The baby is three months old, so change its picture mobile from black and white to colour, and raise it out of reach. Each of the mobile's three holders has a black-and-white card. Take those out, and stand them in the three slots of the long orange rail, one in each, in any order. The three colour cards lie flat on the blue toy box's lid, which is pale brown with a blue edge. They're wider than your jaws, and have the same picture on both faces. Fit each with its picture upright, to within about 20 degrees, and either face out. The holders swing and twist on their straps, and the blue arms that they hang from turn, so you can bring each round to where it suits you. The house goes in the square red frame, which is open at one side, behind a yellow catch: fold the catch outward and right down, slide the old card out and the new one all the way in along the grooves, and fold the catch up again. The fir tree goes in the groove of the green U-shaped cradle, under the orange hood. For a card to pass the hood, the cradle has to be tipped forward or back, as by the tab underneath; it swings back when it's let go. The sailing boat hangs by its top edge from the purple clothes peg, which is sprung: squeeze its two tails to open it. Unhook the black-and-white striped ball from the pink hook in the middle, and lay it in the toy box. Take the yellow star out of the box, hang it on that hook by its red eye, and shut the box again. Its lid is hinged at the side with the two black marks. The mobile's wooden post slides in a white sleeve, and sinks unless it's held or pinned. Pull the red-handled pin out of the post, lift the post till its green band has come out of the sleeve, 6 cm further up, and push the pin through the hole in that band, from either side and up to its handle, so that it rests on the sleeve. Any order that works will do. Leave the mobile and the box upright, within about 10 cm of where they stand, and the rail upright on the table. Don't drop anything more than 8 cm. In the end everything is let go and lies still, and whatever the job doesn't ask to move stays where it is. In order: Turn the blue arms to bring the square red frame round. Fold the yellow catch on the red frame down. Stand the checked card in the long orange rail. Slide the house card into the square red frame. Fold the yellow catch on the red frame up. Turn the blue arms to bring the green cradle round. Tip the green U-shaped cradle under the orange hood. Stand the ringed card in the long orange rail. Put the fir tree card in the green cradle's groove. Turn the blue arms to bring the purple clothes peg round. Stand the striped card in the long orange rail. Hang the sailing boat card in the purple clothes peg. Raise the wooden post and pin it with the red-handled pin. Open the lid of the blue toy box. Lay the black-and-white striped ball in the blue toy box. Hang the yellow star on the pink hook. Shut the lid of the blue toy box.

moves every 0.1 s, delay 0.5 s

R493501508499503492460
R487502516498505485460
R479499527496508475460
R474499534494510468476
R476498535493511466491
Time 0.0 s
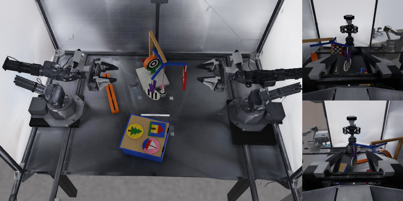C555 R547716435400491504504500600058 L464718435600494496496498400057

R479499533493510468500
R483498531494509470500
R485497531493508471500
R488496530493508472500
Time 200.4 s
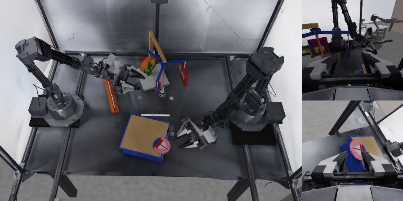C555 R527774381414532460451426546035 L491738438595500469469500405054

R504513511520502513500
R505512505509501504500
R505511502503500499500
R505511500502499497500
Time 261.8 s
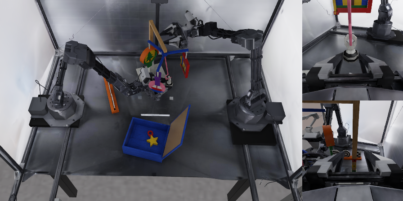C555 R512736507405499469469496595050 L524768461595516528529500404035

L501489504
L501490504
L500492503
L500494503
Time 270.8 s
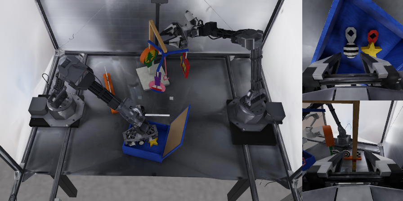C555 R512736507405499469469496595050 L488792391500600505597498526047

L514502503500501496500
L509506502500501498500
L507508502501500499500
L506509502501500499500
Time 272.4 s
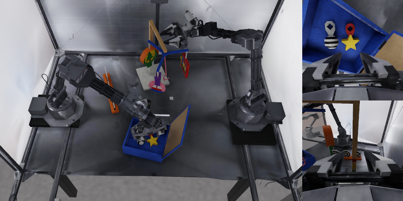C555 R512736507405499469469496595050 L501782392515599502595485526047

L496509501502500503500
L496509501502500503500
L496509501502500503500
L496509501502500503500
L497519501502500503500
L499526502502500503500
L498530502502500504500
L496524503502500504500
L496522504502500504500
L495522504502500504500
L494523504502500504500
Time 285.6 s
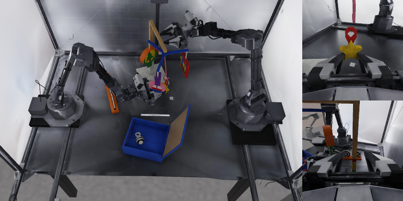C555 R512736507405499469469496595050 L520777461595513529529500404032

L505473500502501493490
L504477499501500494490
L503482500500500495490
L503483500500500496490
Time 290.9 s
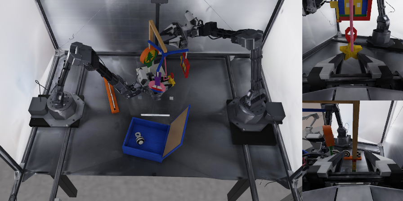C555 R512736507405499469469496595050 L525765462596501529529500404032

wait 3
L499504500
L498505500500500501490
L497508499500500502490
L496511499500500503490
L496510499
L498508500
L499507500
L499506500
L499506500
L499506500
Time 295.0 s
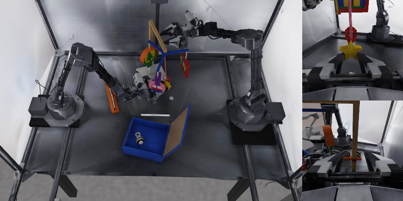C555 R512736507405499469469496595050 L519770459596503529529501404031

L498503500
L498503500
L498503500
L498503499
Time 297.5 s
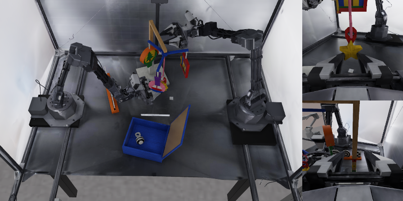C555 R512736507405499469469496595050 L515770458596503529529501404031

hold
hold
hold
hold
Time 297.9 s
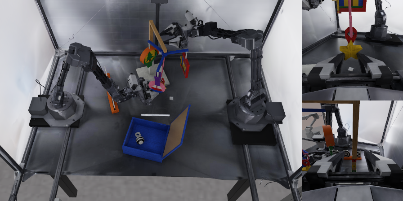C555 R512736507405499469469496595050 L513770457596503529529501404031

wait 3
L501498500
L501496499
L500495499
L500494499
L499493500
L498493499
L499493499
L500493499
L501493500
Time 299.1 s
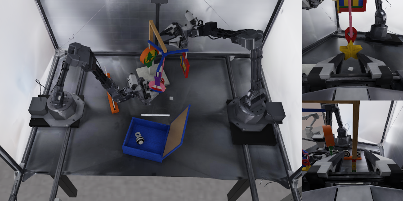C555 R512736507405499469469496595050 L513770457596503529529500404031

L502492500
L501493500
L501493500
L501493500
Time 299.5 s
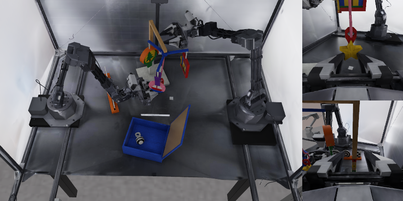C555 R512736507405499469469496595050 L512770457596504529529500404031

L501493500
L501493500
L502493500
L501494500
L501493500
L501494500
L501494500
L501491500
L501489500
L500489499
L499490499
L500490499
L501490499501500497490
L501490500501500497490
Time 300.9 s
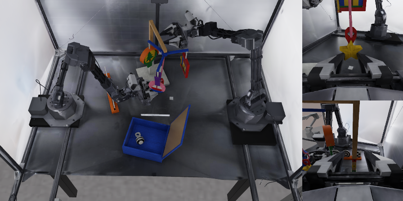C555 R512736507405499469469496595050 L512770457596505529529500404031

L501491500501500497490
L502490500501500497490
L502491500
L502491501
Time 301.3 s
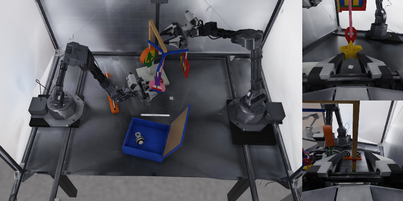C555 R512736507405499469469496595050 L511770457595505529529500404031

L502491501
L502490500501500497490
L502491501
L502491501
L502492500
L502492500
L502492500
L502492500
L502492501
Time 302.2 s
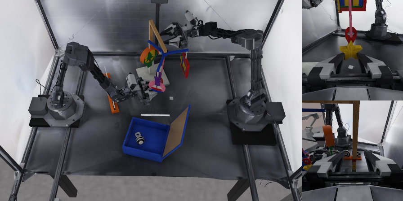C555 R512736507405499469469496595050 L511770457595505529529500404031

L502492501
L502493500
L501495500
L499498500
L499500500
L498504498
L497505498
L496507498
L496508498
L497508498
L498508498
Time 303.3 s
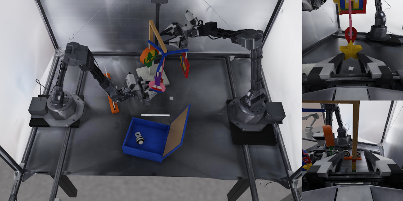C555 R512736507405499469469496595050 L511769457595503530530500404031

L499507499
L499508500
L499507499
L499507500
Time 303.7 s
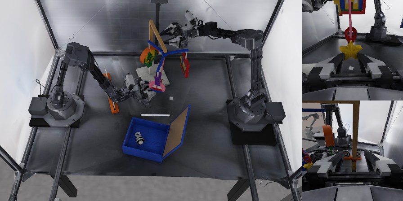C555 R512736507405499469469496595050 L510769457596501530530501404031

L499506499
L499506500
L499506500
L499506500
L499506500
L499507499
L499506499
L500504499
L500503499
L500502499
L500502499
L500502500
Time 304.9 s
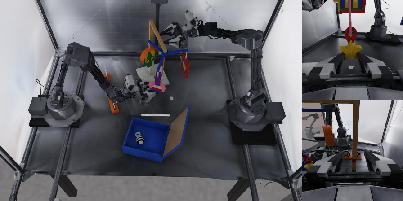C555 R512736507405499469469496595050 L510770456596502530530500404031

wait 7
L502500500
L505500501
L507500503
L509499503
L509498503
L509498504
L506498505500499500523
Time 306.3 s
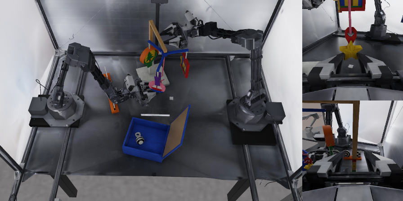C555 R512736507405499469469496595050 L510771456596503529529500404031

L504498504500499500523
L503498504500499500519
L503497504
L503496504
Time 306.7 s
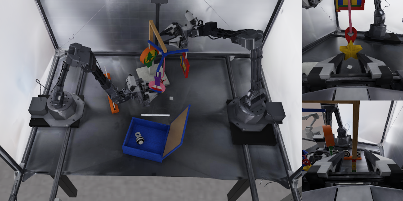C555 R512736507405499469469496595050 L512771456596503528528500404031

L502496504
L502496504
L488496500
L475496496
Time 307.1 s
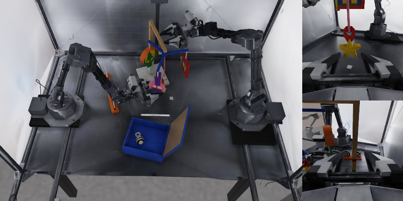C555 R512736507405499469469496595050 L513772456596504528528500404053

L465495491
L463491487
L471492473498502500500
L479494461496504503500
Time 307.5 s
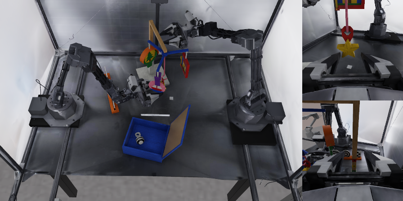C555 R512736507405499469469496595050 L512772456596505529529500404053

L497496444494509507500
L509497436494512509500
L518496433500516512500
L523490432505519512500
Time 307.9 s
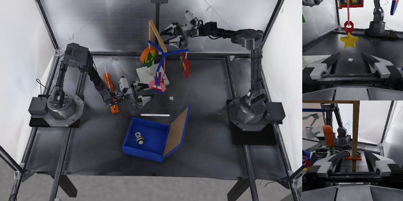C555 R512736507405499469469496595050 L500772452595506529529500404053

L525483436513523511500
L527476439519526509500
L526469450525527506500
L525465459529526504500
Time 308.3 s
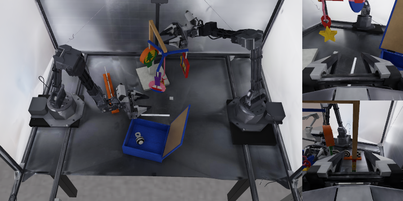C555 R512736507405499469469496595050 L500774430597519515515498401053

L523461471531525501500
L522458477531524499500
L521455485531522497500
L521453490532521496500
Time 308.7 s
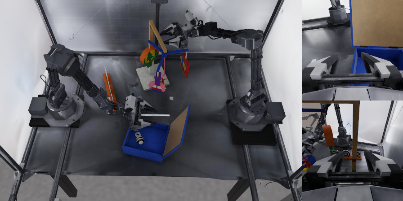C555 R512736507405499469469496595050 L508770409594533492484520403053

L521445492535523495500
L520439493538524495500
L517440496533521494500
L514445497528518494500
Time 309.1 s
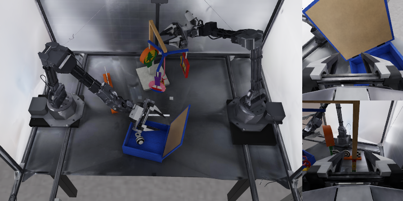C555 R512736507405499469469496595050 L514761399587543478455554429053

L513443496527518495500
L513438495529519496500
L509453496519512497500
L505472498507505497500
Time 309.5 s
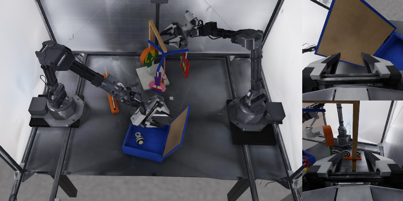C555 R512736507405499469469496595050 L519748395581553474442578478053

L503488498
L503489498
L503489499
L503489499
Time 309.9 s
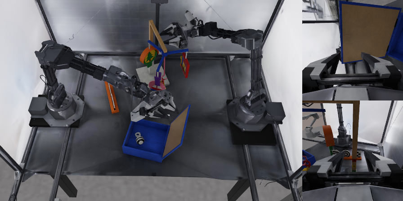C555 R512736507405499469469496595050 L523733394577559475444581517053

L503489499
L503489499
L503489498
L502491499
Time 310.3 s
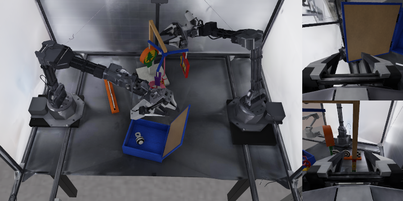C555 R512736507405499469469496595050 L523732394577559475444581519053

L501494500
L501495500
L501495500
L501495499
L501495500
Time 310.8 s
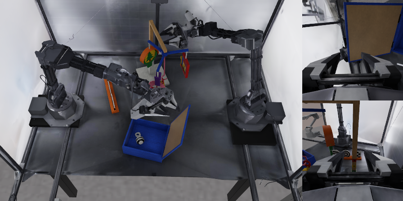C555 R512736507405499469469496595050 L524731394578558475445582518053

L501497500
L501497499
L501497500
L500497500
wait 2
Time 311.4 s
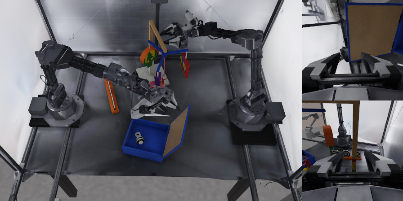C555 R512736507405499469469496595050 L524730394578558475445582518053

L500497500
hold
L500497500
hold
L501498500
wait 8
L511502497
L521504494
L526510492501499503500
L527512493502499505500
L519517495503499510500
L511520497504500514500
L505522499505500516500
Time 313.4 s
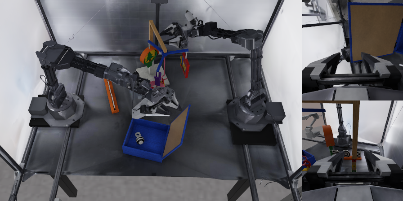C555 R512736507405499469469496595050 L527730393578557475446582518053

L502523499505500517500
L502523499505500517500
L502522500505500517500
L500513501504499511500
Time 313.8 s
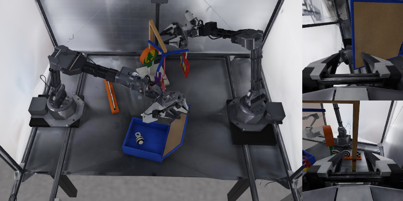C555 R512736507405499469469496595050 L535735391572565477438576521053

L499506500502500505500
L491497503500500499500
L482495505498500496500
L473490507497500493500
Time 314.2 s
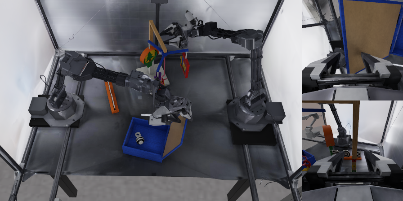C555 R512736507405499469469496595050 L536744390557580482424560525053

L469485509497500492500
L465489509497500491500
L463492510497500491500
L460496511497500490500
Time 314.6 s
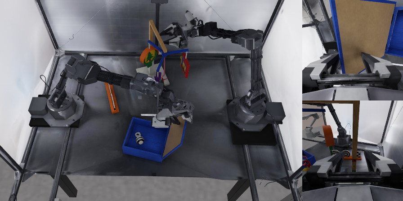C555 R512736507405499469469496595050 L534747391554582483422557526053

L457501511497501490500
L456505511497501490500
L456508511497501490500
L468507508498500493500
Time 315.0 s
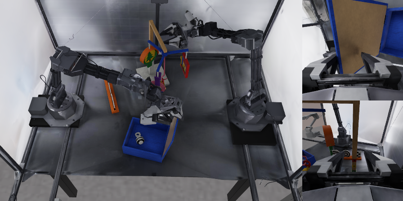C555 R512736507405499469469496595050 L524744394562575480428566523053

L468510507498500493500
L464515508498500492500
L469514507498500494500
L468517507498501494500
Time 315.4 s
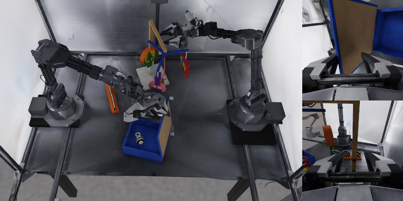C555 R512736507405499469469496595050 L510744397571566476438575521053

L466521509497501493500
L470521508498500494500
L470525507498500494500
L468529507498501494500
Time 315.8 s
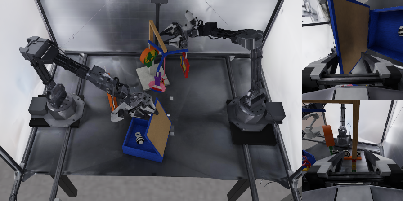C555 R512736507405499469469496595050 L500747400578558475446582519053

L474525505498501495500
L476527505498501496500
L476531506498500495500
L478534506498500496500
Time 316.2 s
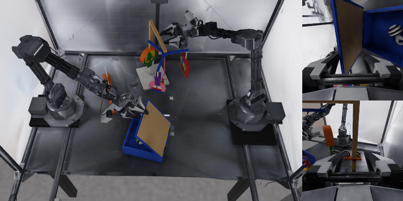C555 R512736507405499469469496595050 L491752403583549473454587516053

L480535504499500497500
L483535504499500498500
L484534503500501499500
L487530503500501500500
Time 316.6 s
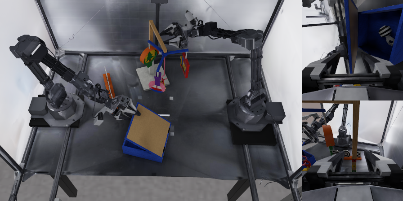C555 R512736507405499469469496595050 L483758405587540471462591514053

L487527503500501501500
L488525502500500501500
L489524503
L488525503500500502500
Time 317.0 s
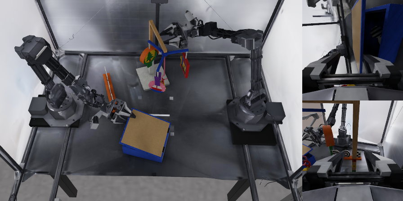C555 R512736507405499469469496595050 L479766406589534470469594512053

L488525503
L488525503500501501500
L488524502
L489518502
